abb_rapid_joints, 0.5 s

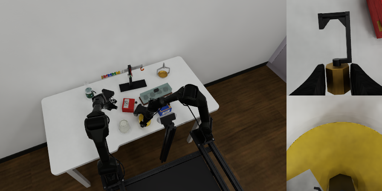R joints 53 114 -60 -8 30 15, 244 -19 21, 15 12 -98, 67 -74 1, 96. L joints -10 106 -69 -17 37 43, 399 179 96, 29 -24 -93, -68 -73 -2, 24. Camera -316 243 1181, 53 -23 -81, -40 -92 0
T_ROB_R: MoveAbsJ [53.0,113.9,-60.3,-8.0,30.1,14.7], vmax, fine, tool0;
T_ROB_R: g_MoveTo 95.6;
T_ROB_L: MoveAbsJ [-9.9,106.1,-68.6,-16.7,36.8,42.6], vmax, fine, tool0;
T_ROB_L: g_MoveTo 24.4;

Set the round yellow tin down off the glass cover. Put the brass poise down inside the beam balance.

T_ROB_R: MoveAbsJ [53.2,108.8,-60.3,-7.2,34.5,14.1], vmax, fine, tool0;
T_ROB_R: g_MoveTo 96.0;
T_ROB_L: MoveAbsJ [-16.7,100.4,-68.8,-27.7,35.8,55.8], vmax, fine, tool0;
T_ROB_L: g_MoveTo 13.7;
